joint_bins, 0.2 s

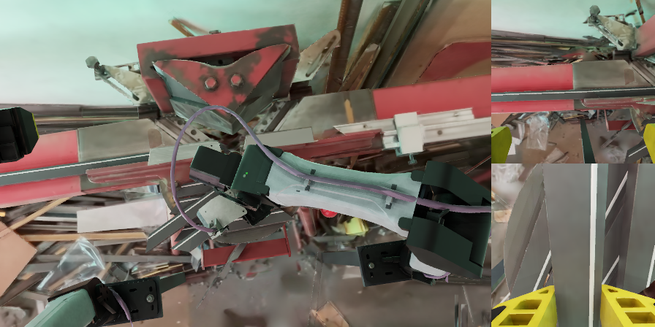R joints 62 108 76 -55 -4 -56, 159 8 65, -3 8 -100, 88 47 1, 27. L joints 12 76 98 -83 6 12, 272 353 326, 48 0 -87, -1 -100 -1, 94. Camera 58 24 824, 23 -3 -97, -14 -99 0

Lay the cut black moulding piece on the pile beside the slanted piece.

128 131 120 137 128 128 0 128 128 128 128 128 128 255
